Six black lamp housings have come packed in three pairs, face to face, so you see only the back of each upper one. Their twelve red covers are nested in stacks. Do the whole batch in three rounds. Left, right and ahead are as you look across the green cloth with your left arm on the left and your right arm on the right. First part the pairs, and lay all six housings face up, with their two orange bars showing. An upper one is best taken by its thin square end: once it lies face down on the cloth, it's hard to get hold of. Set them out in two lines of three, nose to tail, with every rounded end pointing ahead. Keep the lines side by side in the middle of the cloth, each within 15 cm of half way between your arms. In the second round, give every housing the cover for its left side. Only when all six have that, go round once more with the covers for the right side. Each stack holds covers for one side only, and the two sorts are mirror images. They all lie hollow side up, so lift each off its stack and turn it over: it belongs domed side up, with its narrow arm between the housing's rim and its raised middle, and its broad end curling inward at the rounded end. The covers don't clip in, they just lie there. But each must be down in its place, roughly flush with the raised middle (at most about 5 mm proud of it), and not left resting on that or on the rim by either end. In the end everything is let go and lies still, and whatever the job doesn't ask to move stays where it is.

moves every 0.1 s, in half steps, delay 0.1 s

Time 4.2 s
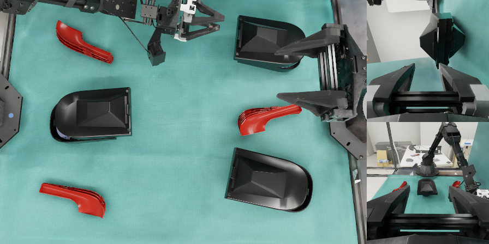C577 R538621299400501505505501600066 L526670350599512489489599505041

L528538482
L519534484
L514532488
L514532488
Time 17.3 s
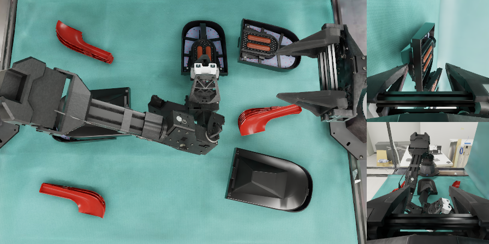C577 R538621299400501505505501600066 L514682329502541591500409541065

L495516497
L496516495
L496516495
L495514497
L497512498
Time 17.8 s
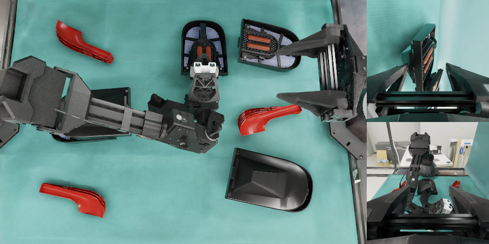C577 R538621299400501505505501600066 L513683329501541591501409541065

L497512498
L499508497
L499506497
L499506497
L499506497
L500506500
L500504500
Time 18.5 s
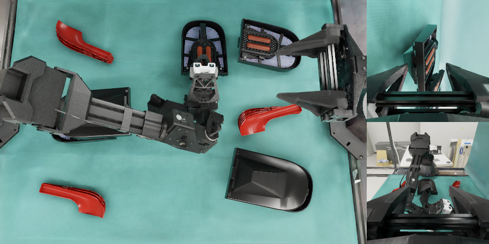C577 R538621299400501505505501600066 L513684329501542591501409542065

hold
hold
hold
L499494486
L501486472
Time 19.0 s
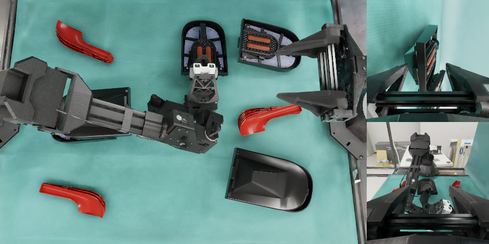C577 R538621299400501505505501600066 L513684329500542591502409542065

L501464449
L505440430498500499500
L507396431496502495500
L507356446496502491500
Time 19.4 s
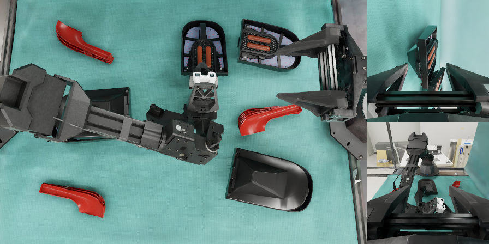C577 R538621299400501505505501600066 L512681322499541591505409541065

L508334444492504467500
L505336438487504445500
R483500501514500499500 L499362425478508428496
R465500500530498497500 L492390413474512423500
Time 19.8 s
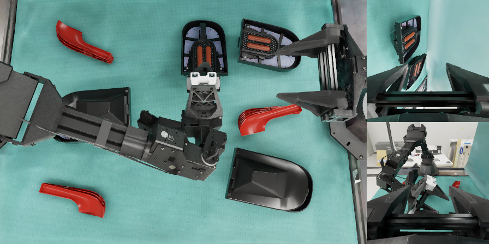C577 R537622299400501505505499600066 L513655310511546588484413547064

R433504502553498497493 L483414412467512424494
R413498501569496498493 L478426414462510423500
R398506501578494498491 L468438417455508428495
R394514501578492498495 L462444420451508430500
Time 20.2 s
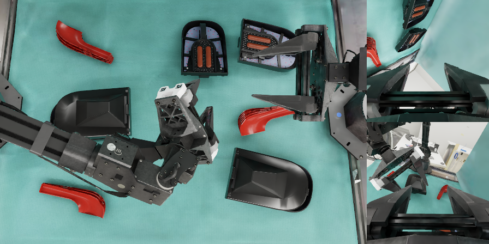C577 R527626299400504504502466594059 L511645297535551579455436562059

R393526503577490500493 L452450421446506434495
R393534503577490500495 L446456423441506439500
R395548504576488502492 L440464421437506445495
R396556502576488502494 L436470424433504448500
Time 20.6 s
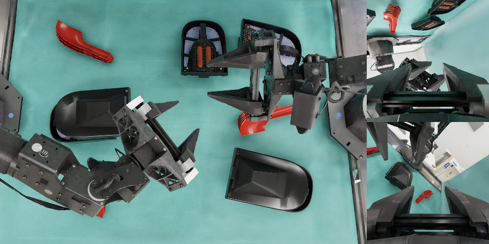C577 R509635301400508500494425565050 L503636284557556560439480576053

R402572503573488503493 L429478429429502455495
R407582502570486505495 L423484430427502458500
R422588502555488506495 L420490432423502465500
R435592503545490506500 L417494433420502470500
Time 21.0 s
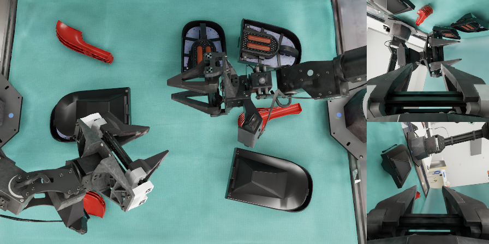C577 R493652303401511496488404524042 L490632272573558536439529574048

R449586499529494506500 L411502439419502476494
R459584498517496506500 L407508441418502481494
R472554499506498506500 L405514444417502489494
R479528499500500507500 L404518446416504496500
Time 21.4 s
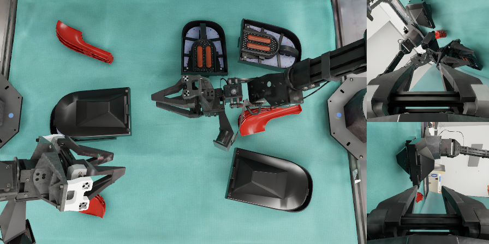C577 R485673304401513494487401505040 L472631262582557505447572545042

R487498499499500509500 L415522455426502499500
R491484499499500509500 L427524462437502504500
R492476498500500507500 L457520474462502505500
R491476499500500507500 L482514484482502503500
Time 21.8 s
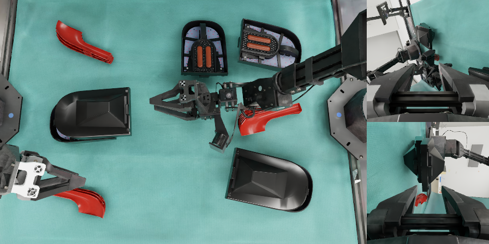C577 R484676304401512494488401505040 L459632257583554483448584516040

R494476499 L496512491493502503500
R494474499 L499508490
R495478497 L499508490495500504500
R497480498 L500510493495500504500
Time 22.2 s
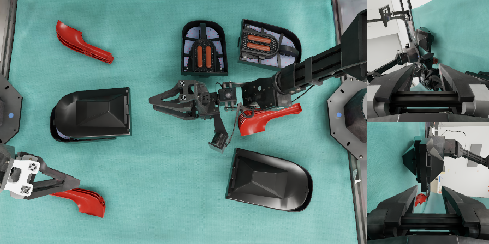C577 R484675304401511494488401505040 L459633257582554482448584515040

R497482498 L501508494
R498486499 L501506494
R498492499 L501506498
R500496500
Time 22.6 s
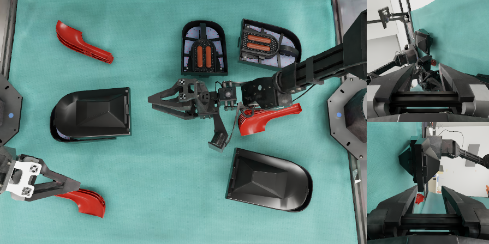C577 R483673304401509494490401505040 L459634256582555481447584514040

hold
hold
R488506497
R475516494
R467524492
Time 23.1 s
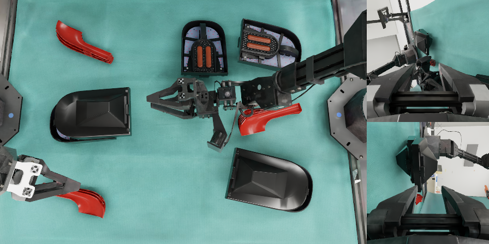C577 R482672304400508494492400505040 L459634256581555481447584514040

R470538488
R472536488
R478534489
R486528492
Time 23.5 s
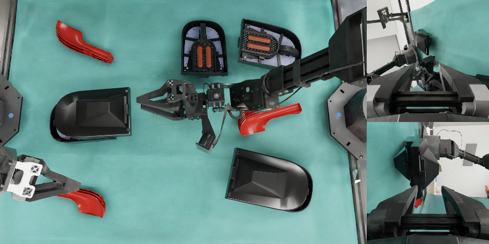C577 R476674304400507494493400505040 L459634256581555481447584514040

R489528491
R488526488
R487528490
R487528490
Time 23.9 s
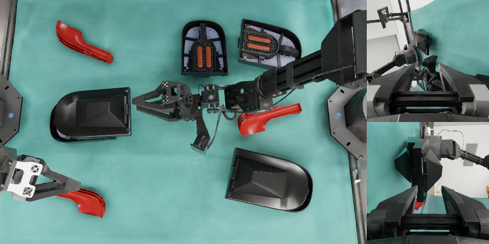C577 R474675303400507494493400505040 L459634256581555481447584514040

R489526491
R494526491
R498522492
R500520493
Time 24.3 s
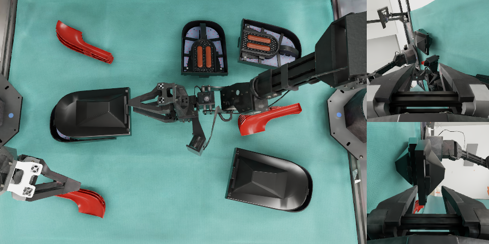C577 R472677303400507494493400505040 L459634256581555481447584514040

R501520491
R501518494
R501514494
R502508497
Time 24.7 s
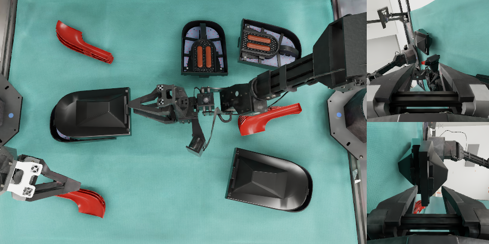C577 R472678302401508494491401505040 L459634256581555481447584514040

R501504498
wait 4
R494500499
R488502497
R485502498
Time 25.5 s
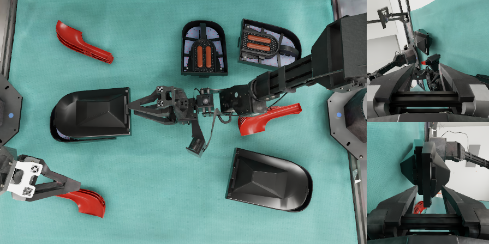C577 R472679302401509494491401505040 L459634256581555481447584514040

R485504498
R485502498
R484502500
R488502500
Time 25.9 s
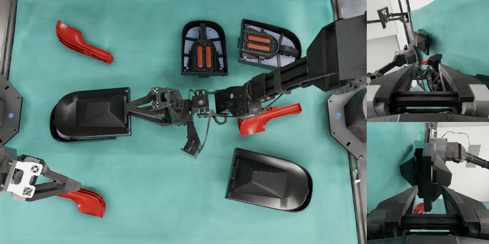C577 R469680301401509494491401505040 L459634256581555481447584514040

R495500501
R497496501502500501461
R497498501502500501461
R500498500502500501475
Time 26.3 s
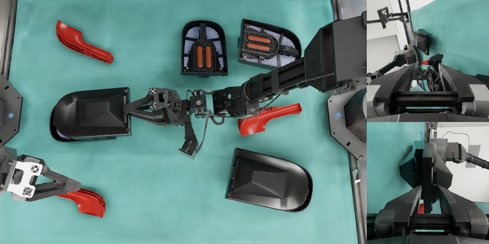C577 R469680301401509494491401505023 L459634256581555481447584514040

R500500500500500500481
R500500500500500500481
R500500500500500500481
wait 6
R503480499
R504462500
R512430500
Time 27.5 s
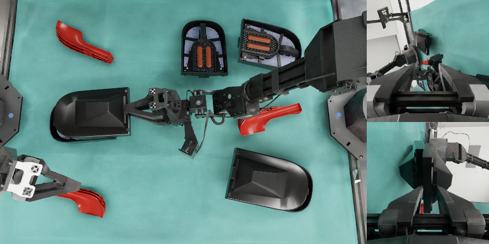C577 R469680301401510494490401504021 L459634256581555481447584514040

R515400502
R511378513501504498490
R506376525503508490490
R499398551509514470490
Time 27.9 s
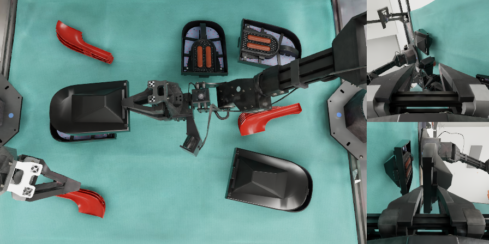C577 R470667302401514495486401503021 L459634256581555481447584514040

R492418575512522453490
R501428587511522443490
R518432586507522439490
R542426570504512437490
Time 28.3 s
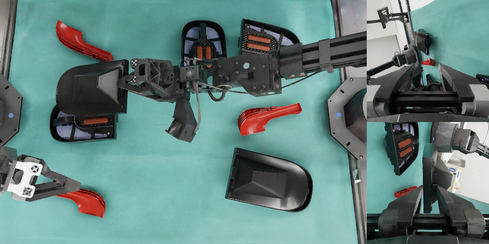C577 R471659311411545505455411499021 L459634256581555481447584514040

R561418554502504436490
R579406536504490437490
R589400526508478437490
R591402527516464439490
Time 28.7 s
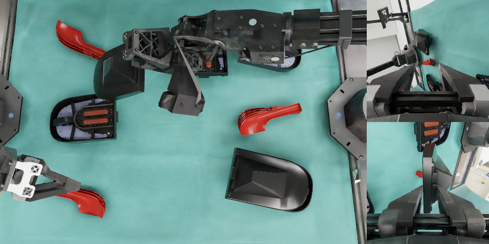C577 R482650318438578506422438494021 L459634256581555481447584514040

R588406533522456445490
R573422542526450453490
R558442554529446457490
R540468562533444457490
